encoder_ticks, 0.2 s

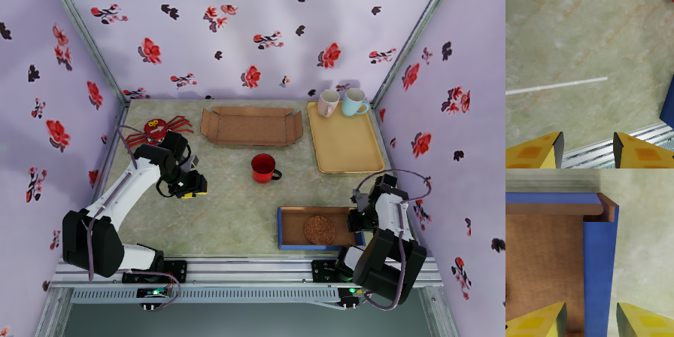R joints -26 66 35 -61 0 -27, 131 -369 40, -2 1 -100, 1 -100 -1, 33. L joints -18 78 62 -66 23 -23, 218 165 138, 2 -41 -91, 5 -91 41, 34. Camera -174 2 949, 51 -1 -86, -1 -100 1
1747,2795,2444,1359,2048,1743,33,1844,2932,2757,1300,2306,1789,34

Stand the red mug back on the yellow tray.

1741,2767,2585,1206,2039,1726,34,1844,2932,2757,1300,2306,1789,34
